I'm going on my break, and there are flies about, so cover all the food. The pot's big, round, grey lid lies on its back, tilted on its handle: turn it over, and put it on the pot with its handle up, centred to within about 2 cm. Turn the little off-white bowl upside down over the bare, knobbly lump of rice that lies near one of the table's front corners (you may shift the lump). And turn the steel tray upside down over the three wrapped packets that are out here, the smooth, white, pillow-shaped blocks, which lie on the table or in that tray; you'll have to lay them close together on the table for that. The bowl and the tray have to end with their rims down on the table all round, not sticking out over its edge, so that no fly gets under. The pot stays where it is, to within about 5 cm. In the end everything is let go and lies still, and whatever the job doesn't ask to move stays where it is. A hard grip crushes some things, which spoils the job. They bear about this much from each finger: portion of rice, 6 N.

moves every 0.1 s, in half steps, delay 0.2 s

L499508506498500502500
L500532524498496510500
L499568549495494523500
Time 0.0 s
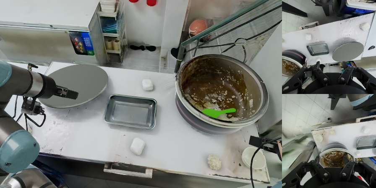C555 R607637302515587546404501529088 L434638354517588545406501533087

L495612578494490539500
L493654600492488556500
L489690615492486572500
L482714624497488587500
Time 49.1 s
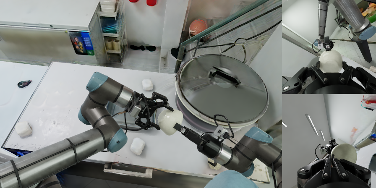C555 R536646322415464540495579561004 L533653331584550477446566447087

R500498500500500500515
hold
hold
hold
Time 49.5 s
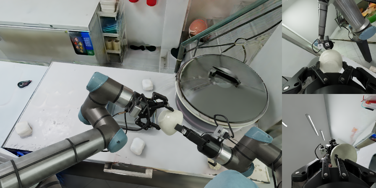C555 R536646322415464540495579561029 L533653331584550477446566447087

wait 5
R511506494500500500540
R521510491500500500540
R530514485500500500540
R530514485500500500540
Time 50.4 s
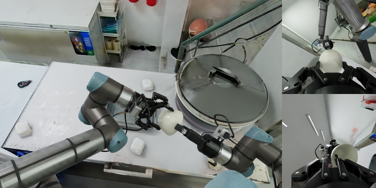C555 R536646322415464540495579561029 L533654331584550477446566447087

R537476492492510489540
R546438497483520478534
R553404504475528469520
R560380507470534462519
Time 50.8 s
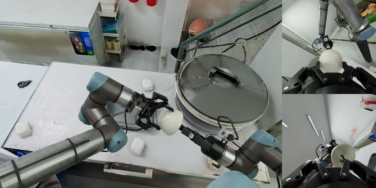C555 R540645321415467542498580560069 L533654331584550477446566447087

R564368509466538461510
R566360510466540459500
R566358510466542459500
R566356510466542459500
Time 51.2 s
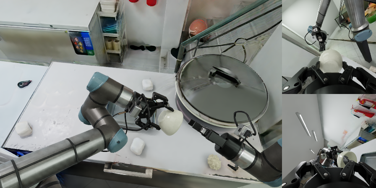C555 R548631321418486556518586548088 L533654331584550477446566447087

R568354510466544459500
R568352510465544457500
R568350510465544457500
R568348510465544457500
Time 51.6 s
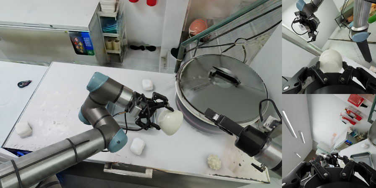C555 R555614323428509569540586530088 L533654331584550477446566447087

R553380506473534468500
R537414505480524477500
R525444502490516485500
R514470502495508493500
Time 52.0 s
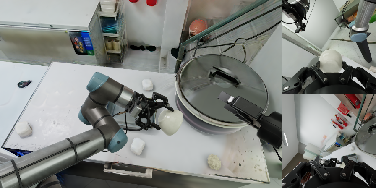C555 R562599324442529576557582512088 L533654331584550477446566447087

R508486501497504496500
R504494501
R504498501
hold
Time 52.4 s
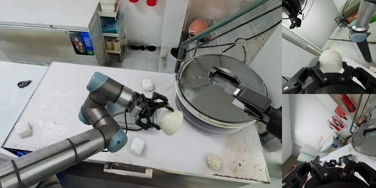C555 R564595324446532578559580508088 L533654331584550477446566447087

hold
hold
hold
hold
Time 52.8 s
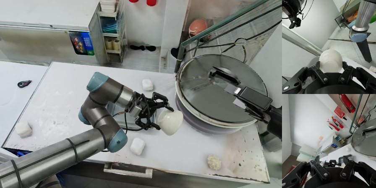C555 R564595324446533578560580507088 L533654331584550477446566447087

L508508501497500505490
L529526508490494514490
L563554513480488529490
L600590518471480547490
L634628516465470566490
L659662507462462583490
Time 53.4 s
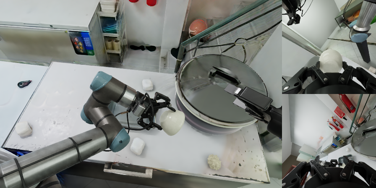C555 R564595324446533578560580508088 L537657332580555477443559442087

L671692493465454594490
L634656488475464577490
L630670475482460582490
L624678461490458584490
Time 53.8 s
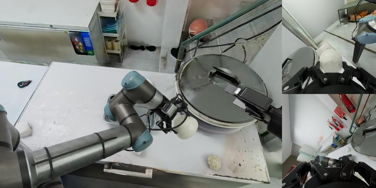C555 R564595324446533578560580508088 L556676333562575478439528426086

L624692447499454591490
L616694436510452592490
L601684428519456586490
L583660431526462577490
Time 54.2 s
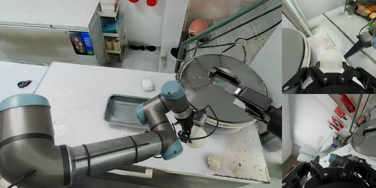C555 R564595324446533578559580508088 L571697328535592483447504415086

L564630438528470563490
L546594453523478545490
L528562468516486528490
L515536482511492517490
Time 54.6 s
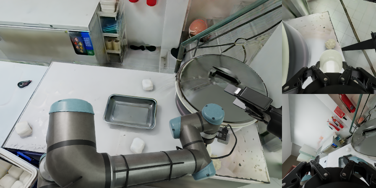C555 R564595324446533578559580507088 L581715320507600496461499408086

L507520491505496509490
L503512495
L502508498
L500506498
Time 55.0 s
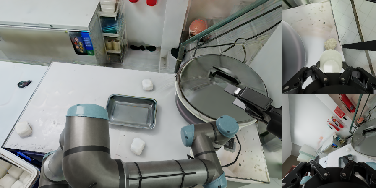C555 R564595324446533578559580507088 L583719318500600500464500407086

L500504500
hold
hold
hold
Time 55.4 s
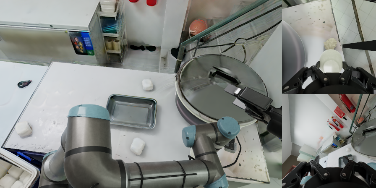C555 R564595324446533578559580507088 L583720318500600500464500407086

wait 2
L512500496
L523502491
L532504487
L540504484
L544506481502500500490
L540506484
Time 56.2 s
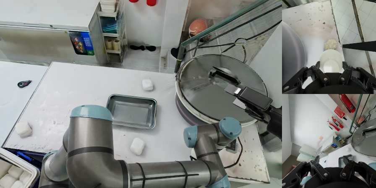C555 R564595324446533578560580508088 L585720317500600500464500407086

L542506484
L542506484
L544506483
L544506481
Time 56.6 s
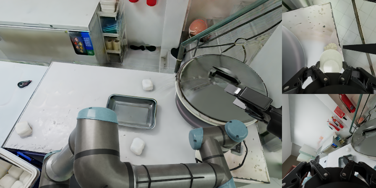C555 R564595324446533578560580508088 L590721315500600501464501407086

L546506481502500500490
L540504484
L538512484
L536518485
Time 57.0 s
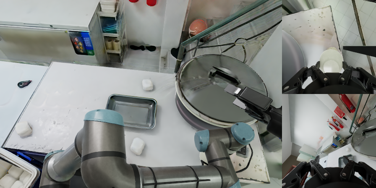C555 R564595324446533578560580508088 L596722313500600501464501407086

L534526487
L528524488
L519532491
L513536494
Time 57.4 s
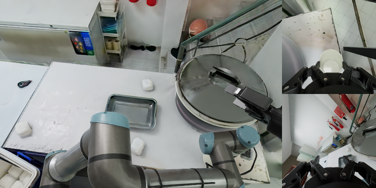C555 R564595324446533578560580508088 L600724311500600502464502407086

L508542497
L504546497
L502550498
L500544498
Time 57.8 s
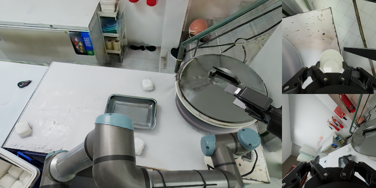C555 R564595324446533578560580508088 L601728311500600502464502407086

L502532512
L504520524
L503512532
L504508528
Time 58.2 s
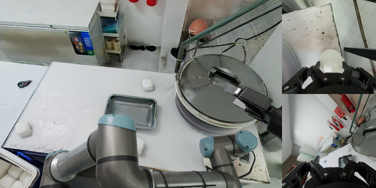C555 R564595324446533578560580508088 L602733311500600502464502407086

L503506520
L501506510500500500514
L501504506
L501502504
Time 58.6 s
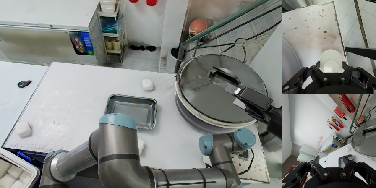C555 R564595324446533578560580508088 L602734314500600502464502407086

hold
hold
hold
hold
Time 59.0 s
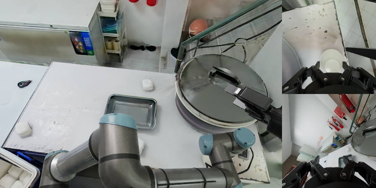C555 R564595324446533578560580508088 L602734315500600502464502407088

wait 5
L498454498
L498406498
L498358498
L500322500
L500354500
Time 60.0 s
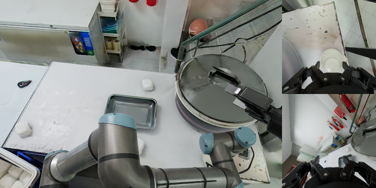C555 R564595324446533578560580508088 L602728315500600502464501407088

L498396500
L498436498
L498466498
L500480498
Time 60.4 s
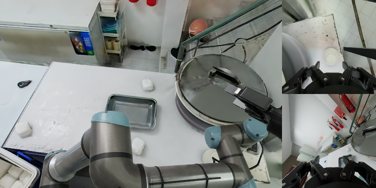C555 R564595324446533578560580508088 L602713315500600502464501407088

L500488500
L500492500
L500494500
hold
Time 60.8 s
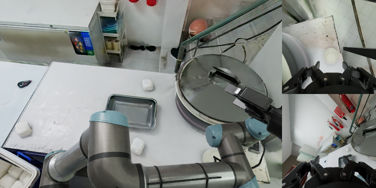C555 R564595324446533578560580508088 L602710315500600502464502407088

hold
hold
hold
hold
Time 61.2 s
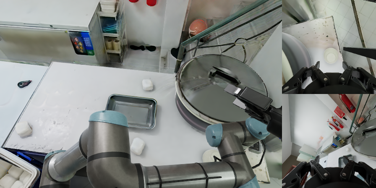C555 R564595324446533578560580508088 L602710315500600502464502407088

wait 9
L496502501
L485502508502492500500
L466502517502482500500
L442498529504468497500
L417494541503454495500
L390496551503442493500
L365500556505430493500
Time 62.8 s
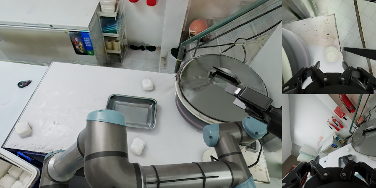C555 R564595324446533578560580508088 L597711317500600503472503404088

L339504560505420491500
L315510562505412491500
L295516561504406489500
L278522555504400489500
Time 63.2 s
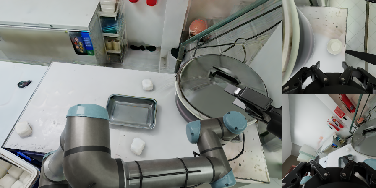C555 R564595324446533578560580508088 L581712324501600505502505400088

L267528549506398487500
L259534540506398487500
L256540532506400487500
L259544524504402485500
